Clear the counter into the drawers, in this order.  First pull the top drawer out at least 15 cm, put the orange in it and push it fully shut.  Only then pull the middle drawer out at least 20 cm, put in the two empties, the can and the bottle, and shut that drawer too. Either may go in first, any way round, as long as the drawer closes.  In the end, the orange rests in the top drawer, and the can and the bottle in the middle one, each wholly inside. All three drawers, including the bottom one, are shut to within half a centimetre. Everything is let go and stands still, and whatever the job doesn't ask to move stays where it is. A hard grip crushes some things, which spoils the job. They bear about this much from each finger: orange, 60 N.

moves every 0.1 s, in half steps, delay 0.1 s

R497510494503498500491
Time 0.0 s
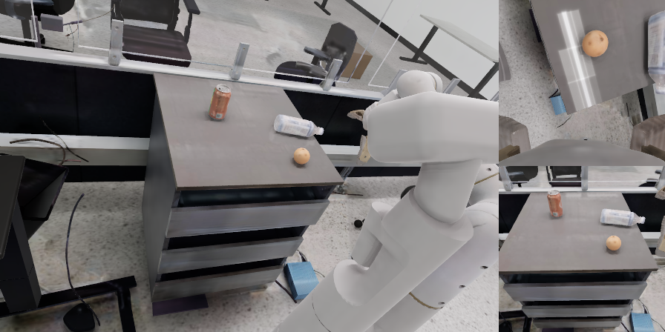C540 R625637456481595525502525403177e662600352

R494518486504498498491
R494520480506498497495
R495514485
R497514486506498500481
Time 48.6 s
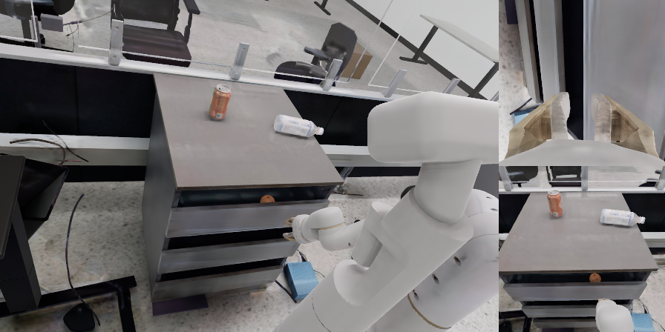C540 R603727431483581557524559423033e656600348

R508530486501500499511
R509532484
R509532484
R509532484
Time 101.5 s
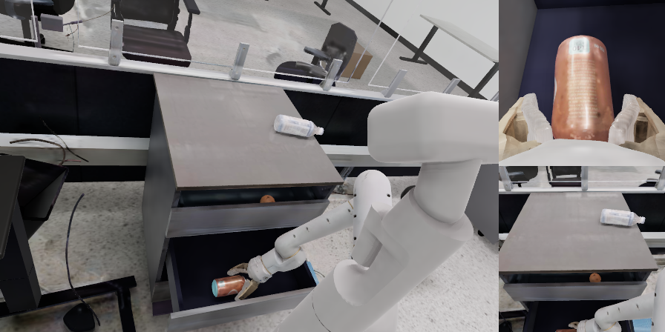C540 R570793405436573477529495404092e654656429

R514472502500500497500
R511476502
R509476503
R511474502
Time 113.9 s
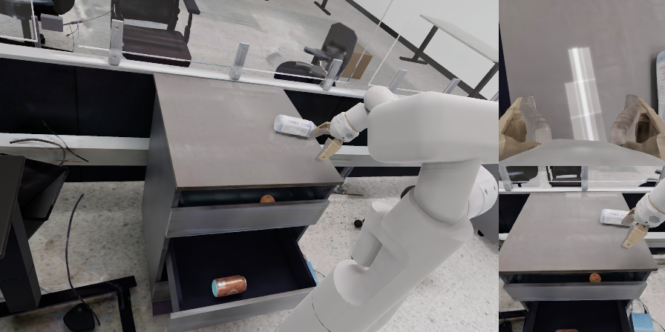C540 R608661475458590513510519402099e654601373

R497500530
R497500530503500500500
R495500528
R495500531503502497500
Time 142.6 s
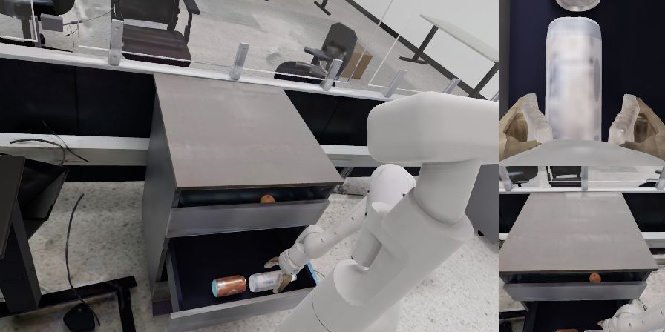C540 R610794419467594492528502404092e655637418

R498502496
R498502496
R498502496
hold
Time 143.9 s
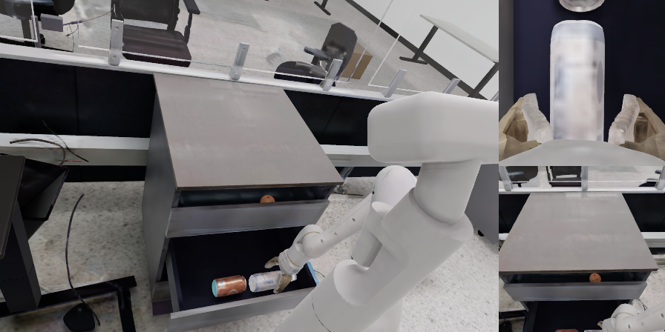C540 R610791417473596494529502404092e657635415

R500472503508500488500
R500470503507500487500
R500466503507500487500
R499466501508498486500e496474475
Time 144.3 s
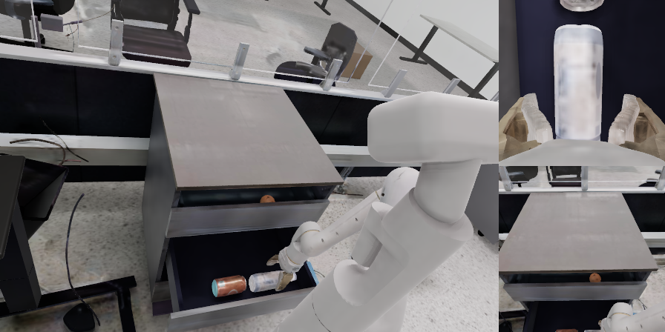C540 R611786417482598498528503404092e658631410

R497466500509498487500e496474475
R500476500507500493500
R501476501505498491500
R500472503507500487500
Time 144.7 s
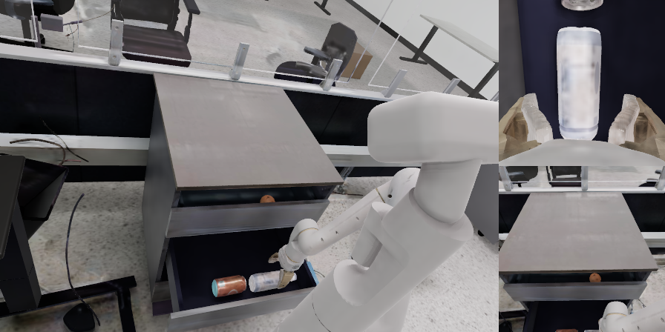C540 R611781417490599503529505404092e657626406

R496468502508500486500
R497468500508498488500
R497468500508498488500
R499476501505498491500
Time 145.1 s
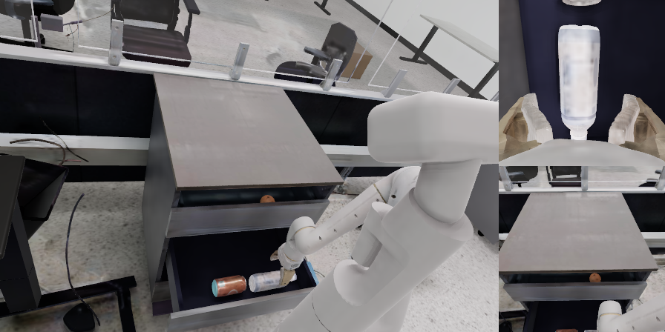C540 R611775417500600508529508405092e653622403

R497476500507498490500
R501472496508500486500
R497468494509498484500
R498468496509498484500
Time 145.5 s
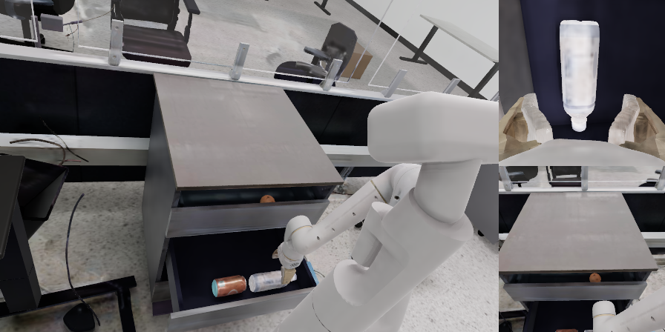C540 R612770416509599513530509405092e650619401

R498476496505498489500
R498480490503498491488
R502480483500500492488
R502478480500500492493
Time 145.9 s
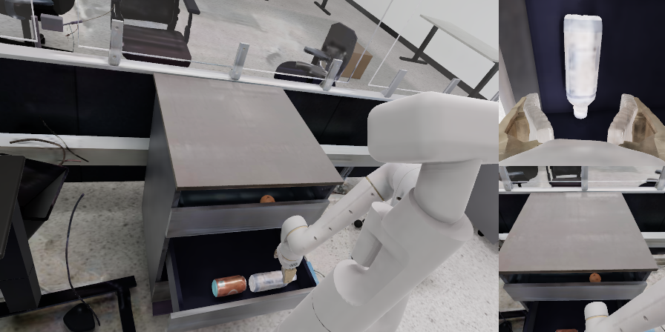C540 R612766414516598514531509405082e647616399

R502478480500500492500
R502484486
R502492483497500497471
R506496476494500497471
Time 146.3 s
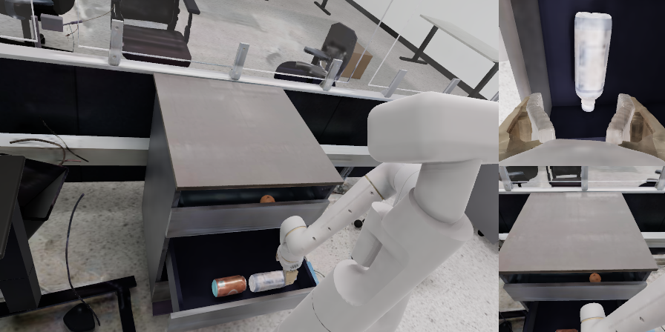C540 R613763410520597513531506405069e646615397

R506496473493500499483
R508496471494502500500
R506496470494502500500
R508496471493502499500
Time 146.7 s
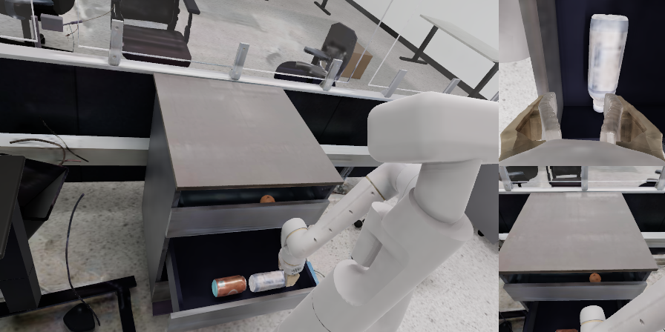C540 R614763404521597508530501405052e647614396

R506496473492502500500
R504496479
R505498477496502499470
R506498473494502500470
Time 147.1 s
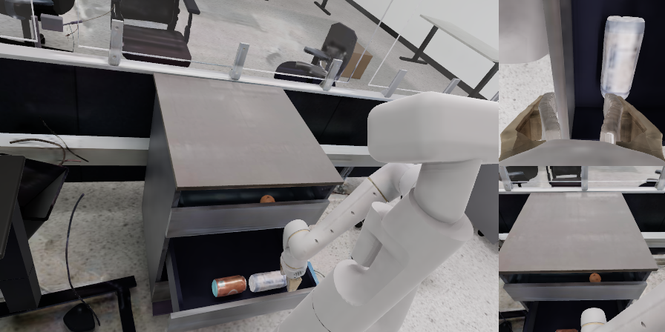C540 R615762399522598503529497404040e648613394

R508500471494502500483
R508498471493502499500
R506498470493502499500
R506500470494502500500
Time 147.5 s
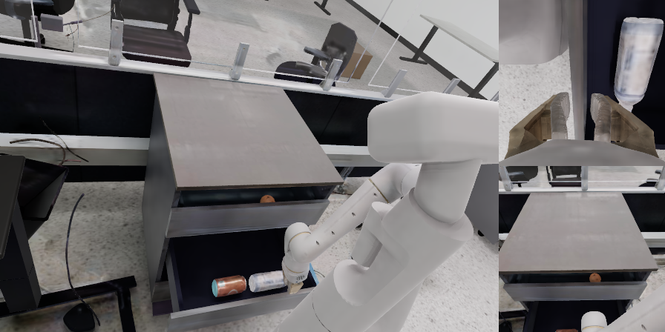C540 R616762393522598498528492404023e648613393

R508500471494502500500
R508498471493502499500
R504498481
R504504484496500502477
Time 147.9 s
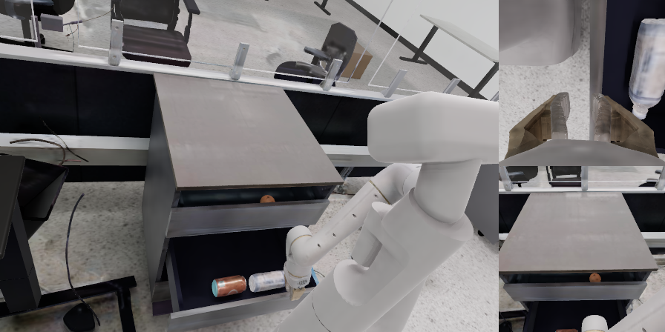C540 R617762387523597494527488404023e649614392

R505510477494500500477
R508514471493502499490
R506514470492502500500
R505514472492502500500
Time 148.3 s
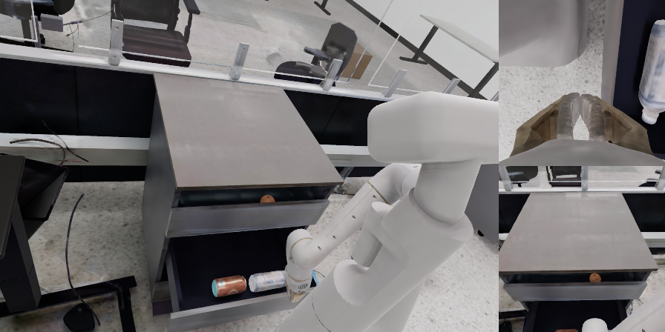C540 R618764383522597490526484405000e649615394

R506514470493502499500
R503510476
R502516489e504520523
R501526496e500528535
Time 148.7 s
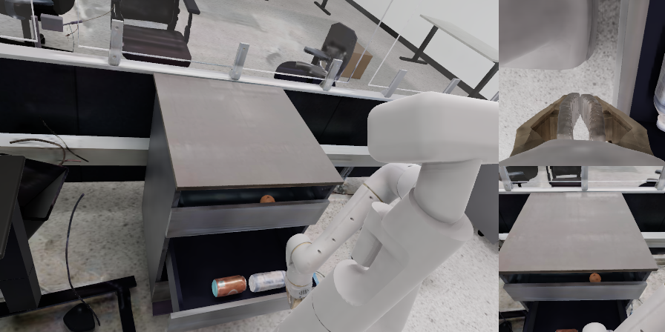C540 R619767379523597488526482405000e648618398

R501530493
R501530493
R501530496
R503530497
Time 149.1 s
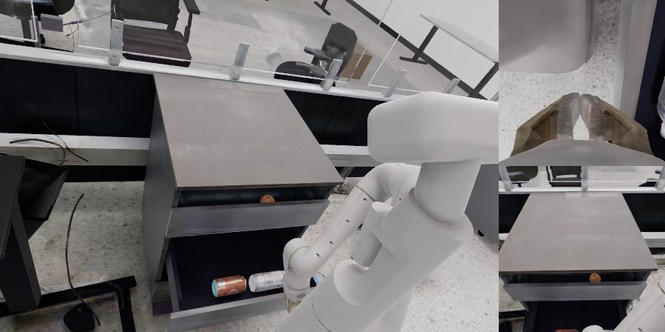C540 R619773379522597487525482405000e647624406

R501528501
R500528506
R496520507
R496512513
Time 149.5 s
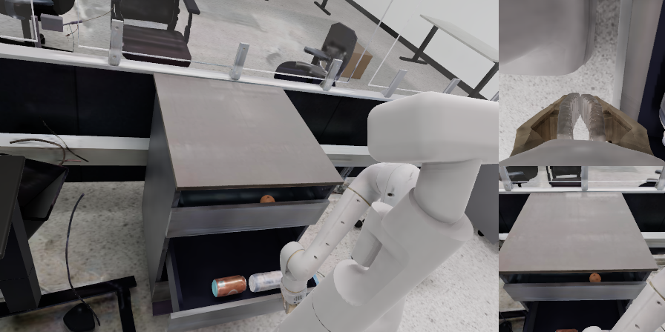C540 R619778380522597487525481405000e645629412

R494508521
R491506527
R491504530
R490502531503498503500
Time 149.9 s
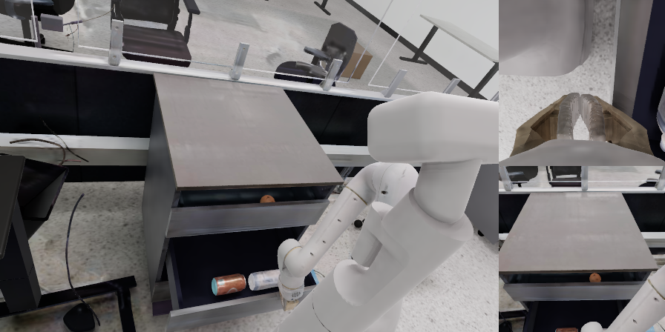C540 R618779384523596486525481405000e644630414

R490502531507498504500
R490500529509500505500
R490500529510500507500
R490500531510500507500
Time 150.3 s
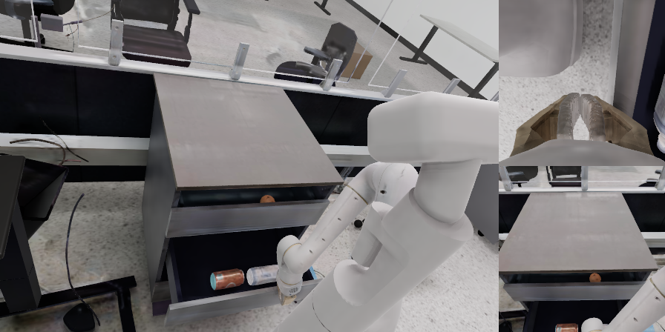C540 R616780389519598491527486405000e645630414

R490500534513500507500
R490500534513500507500
R490498531512498508500
R491498530510500507500
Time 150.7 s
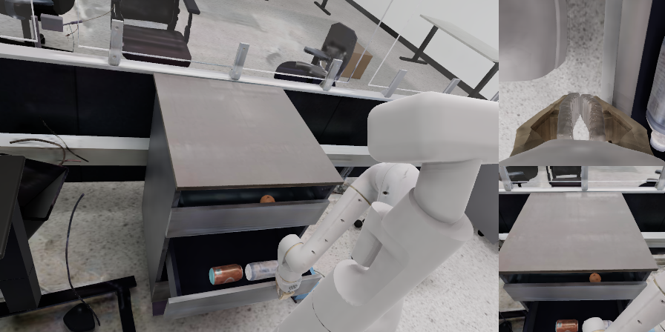C540 R614780395515599499528495404000e647629413

R490498531511500505500
R491500533511500505500
R491500533513500507500e518504492
R491500533512500508500e521506492
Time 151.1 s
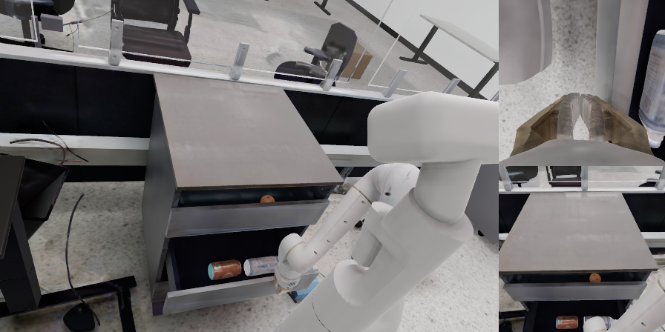C540 R612780402510599507528504404000e649629411

R491500530510500507500
R491500530510500507500
R492500526509500505500
R494500527510500504500
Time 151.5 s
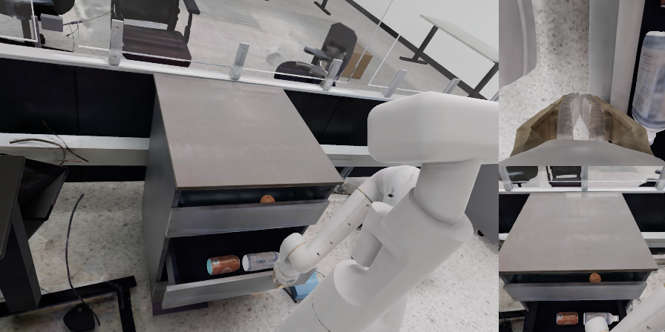C540 R610780407506599514529512405000e652630411

R492502529510500504500
R490502531510500507500
R490502531510500507500
R491500530510500507500
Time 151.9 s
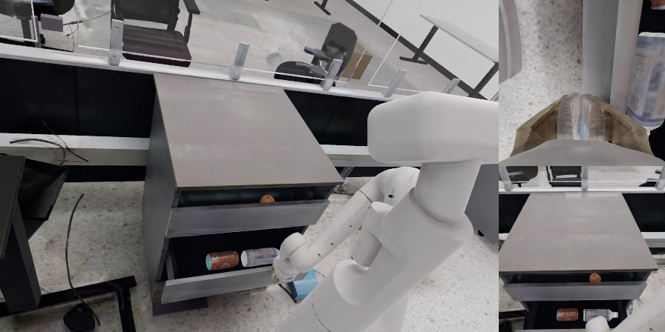C540 R608781413502598521528520406000e653631411

R491500530511500505500
R494500527510500504500
R492500529509500505500
R492502529510500507500
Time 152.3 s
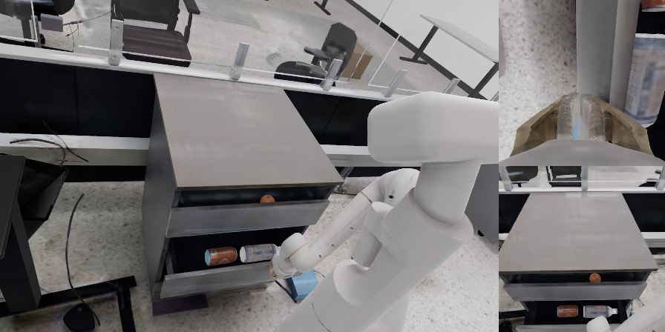C540 R607781418498596528528527408000e655633411

R493502531510500507500
R493502531511500505500
R493500531511500505500
R491500530510500507500
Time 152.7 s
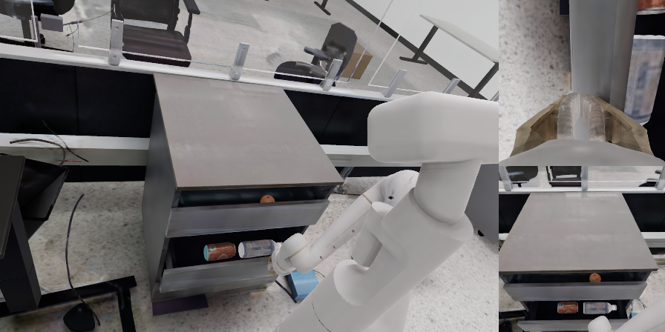C540 R605781424493593535527536411000e658636412

R492500526509500505500
R494500527509500505500
R492502529509500505500e520520502
R492502529509500505500
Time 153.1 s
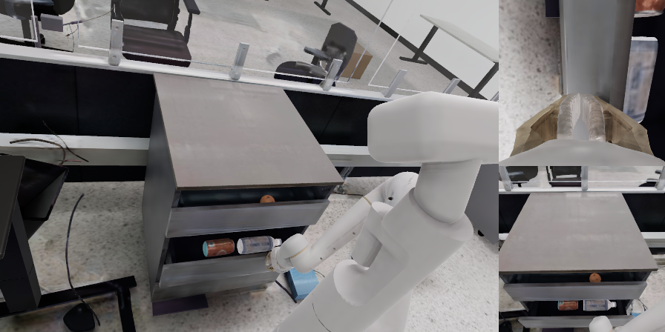C540 R603781430489591541526542413000e660638412

R495500526509500505500
R495500523507500504500
R495500523507502504500
R496500521507502504500
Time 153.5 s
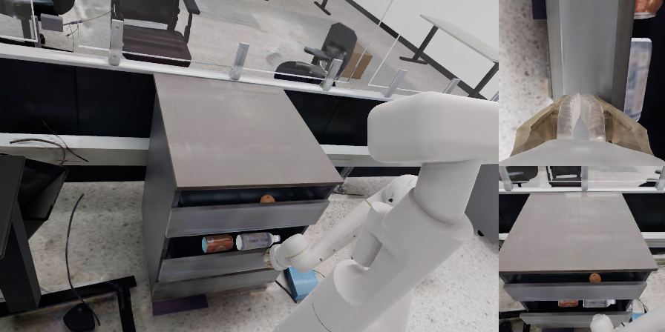C540 R602781434486588546525548416000e663641413

R496500519506500503500
R498500517506500503500
R498500514
R499500513504500501500
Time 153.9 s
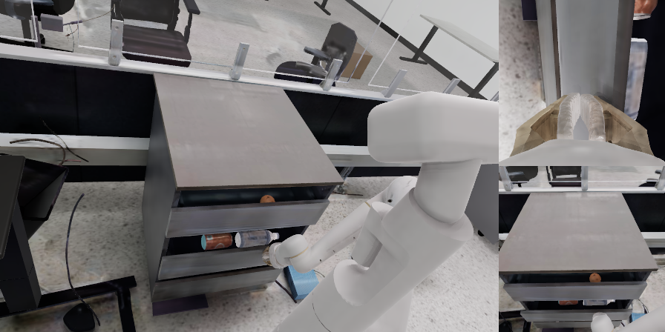C540 R601781437484586549524551417000e664643413

R498500514504500501500
R498500514506502503500
R498498514
R499500513504500501500
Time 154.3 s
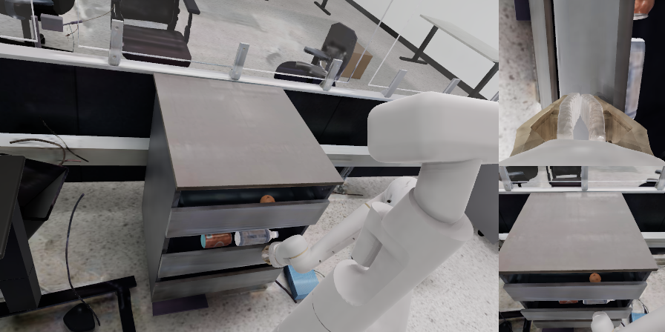C540 R600781439483584551523554419000e665645414

R496498513
R496498513504500501500
R498500514506500503500
R496500516
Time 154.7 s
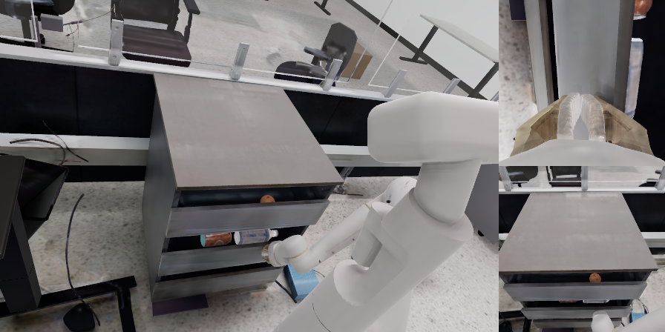C540 R600781441482583553523556421000e665646414

R496500513503500503500
R498498511504500501500
R497498509
R499498507
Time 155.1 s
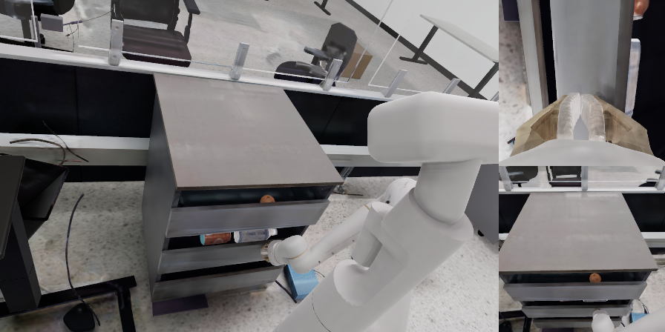C540 R599782442481581555522558422000e666647414

R499498504
R499498504
R499498504
R499498504
R499498504
R499498504
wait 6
R503492494501500501517
R505484486501500501517
R506478481500500500513
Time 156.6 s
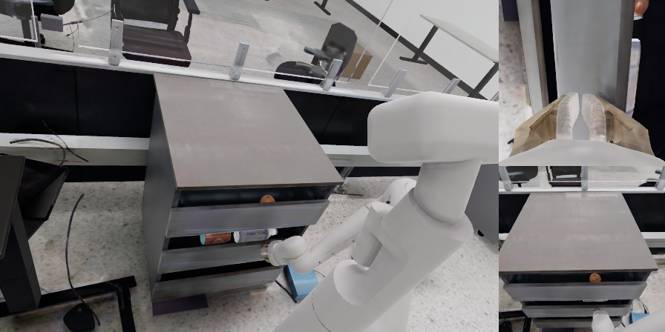C540 R600781441481581555522558422014e666647414

R504482490
R507486484500500500535
R508484477500500500534
R511480477500500500521
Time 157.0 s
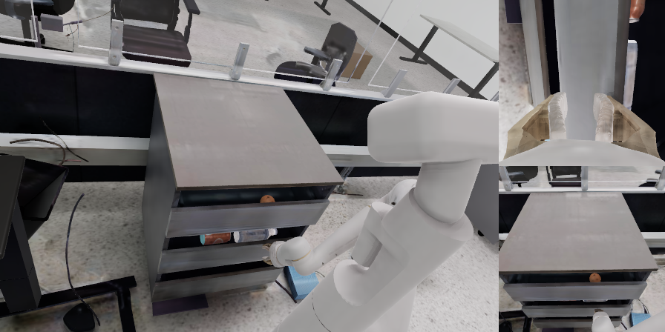C540 R600778437481581555522558421046e667643410

R509476481501500499505
R512480476
R509480476
R509486484
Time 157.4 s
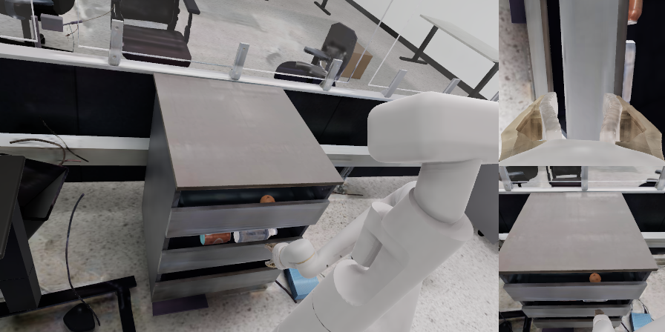C540 R601773434481581555522558422050e668639406

R509486484500500500534
R509486478500500500534
R510482474500500500520
R512482476
